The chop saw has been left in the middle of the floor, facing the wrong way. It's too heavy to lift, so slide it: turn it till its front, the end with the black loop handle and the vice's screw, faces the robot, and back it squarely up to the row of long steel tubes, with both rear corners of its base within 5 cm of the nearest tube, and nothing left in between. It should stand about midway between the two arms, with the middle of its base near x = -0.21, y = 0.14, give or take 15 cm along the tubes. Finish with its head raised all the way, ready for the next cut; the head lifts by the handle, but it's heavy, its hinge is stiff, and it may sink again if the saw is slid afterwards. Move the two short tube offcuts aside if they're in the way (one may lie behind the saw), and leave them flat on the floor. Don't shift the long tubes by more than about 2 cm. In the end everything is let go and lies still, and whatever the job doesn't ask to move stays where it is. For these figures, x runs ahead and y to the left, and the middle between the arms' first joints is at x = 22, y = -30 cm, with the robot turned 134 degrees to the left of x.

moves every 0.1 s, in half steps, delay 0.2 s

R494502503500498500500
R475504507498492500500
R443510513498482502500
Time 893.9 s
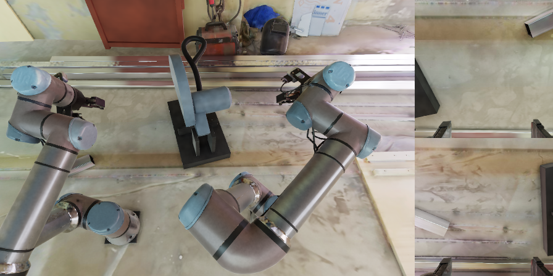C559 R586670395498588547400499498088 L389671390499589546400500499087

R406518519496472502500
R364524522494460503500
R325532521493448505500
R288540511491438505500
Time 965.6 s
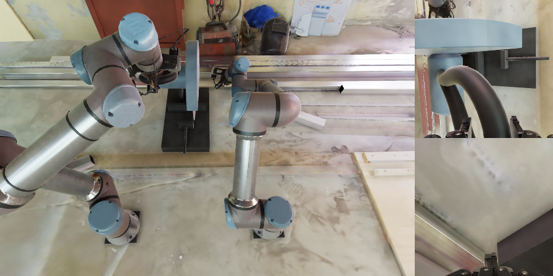C559 R520750495466586538430504429000 L458642395490589545496544411053

L498496502
hold
hold
hold
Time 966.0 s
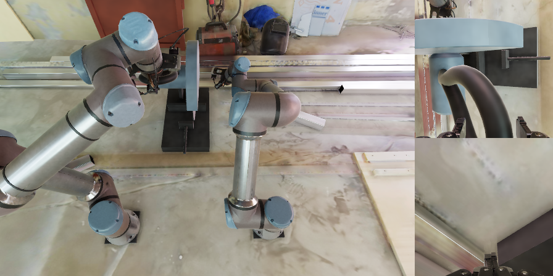C559 R520750495466586538430504429000 L457642396490589545496545411059

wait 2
L501492494
L503482488
L504472481
L503466477
L503462475
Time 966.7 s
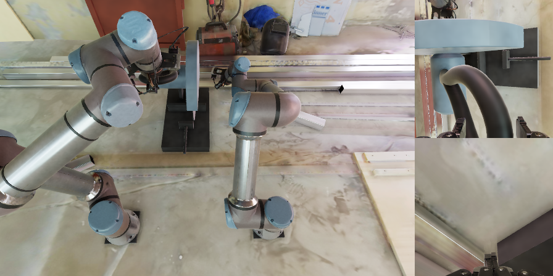C559 R520750495466586538430504429000 L457640395491589546496545411059

L505462475
L505462475
L505460475
L505460477
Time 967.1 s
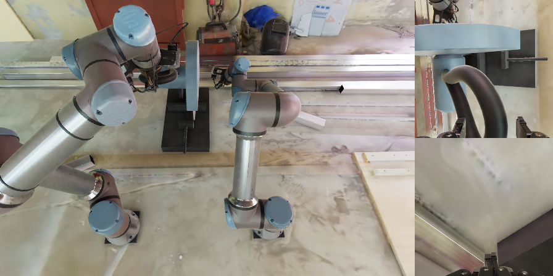C559 R520750495466586538430504429000 L458636392491589546496545411059

L505460477
L505460477
L505458477
L503458477
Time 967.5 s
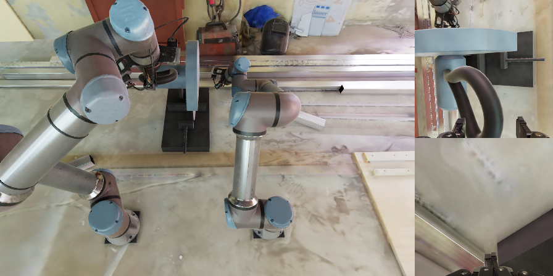C559 R520750495466586538430504429000 L458631389491589546496545411059

L504464481
L502474486
L503484492
L502492496
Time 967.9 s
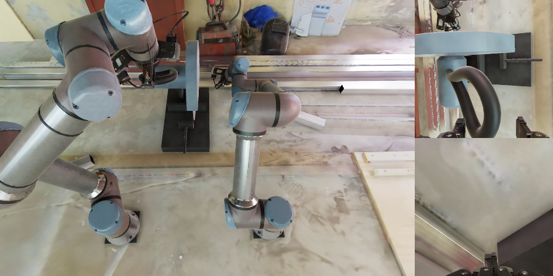C559 R520750495466586538430504429000 L459626387491589546496545411059

hold
hold
hold
hold
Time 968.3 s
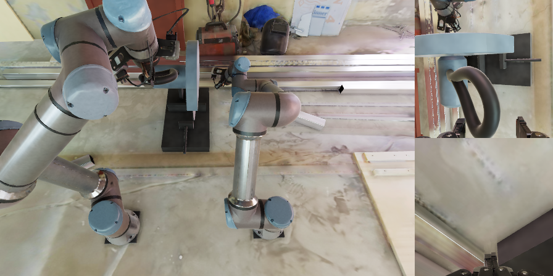C559 R520750495466586538430504429000 L459624386491589546496545411059

hold
hold
hold
hold
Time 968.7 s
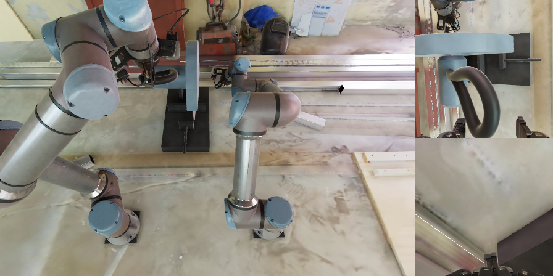C559 R520750495466586538430504429000 L459624386490589545496545411059

hold
hold
hold
hold
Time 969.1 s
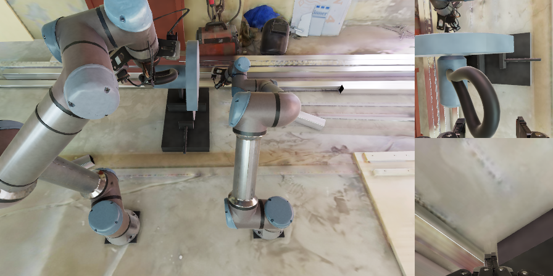C559 R520750495466586538430504429000 L459624386490589545496545411059

hold
hold
hold
hold
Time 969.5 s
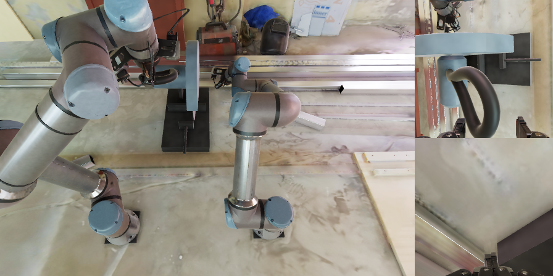C559 R520750495466586538430504429000 L459624386490589545496545411059

done
